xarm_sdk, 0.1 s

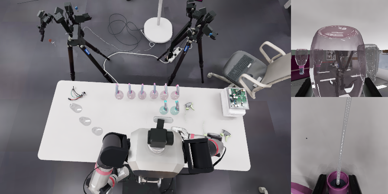R 72 -176 20, -12 -12 -99, -93 37 7, 29. L 14 306 85, 83 34 -44, -38 93 0, 72. Camera -6 52 1386, 32 2 -95, 5 -100 0
right.set_servo_cartesian([72.0, -176.1, 20.3, 176.1, -8.8, -111.1])
right.set_gripper_position(282)
left.set_servo_cartesian([14.2, 305.9, 85.1, -179.8, 63.9, -157.5])
left.set_gripper_position(697)

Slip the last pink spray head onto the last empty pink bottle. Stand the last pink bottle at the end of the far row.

right.set_servo_cartesian([71.8, -175.0, 19.4, 176.2, -8.9, -111.0])
right.set_gripper_position(0)
left.set_servo_cartesian([14.4, 306.1, 85.0, -179.5, 63.9, -157.2])
left.set_gripper_position(300)
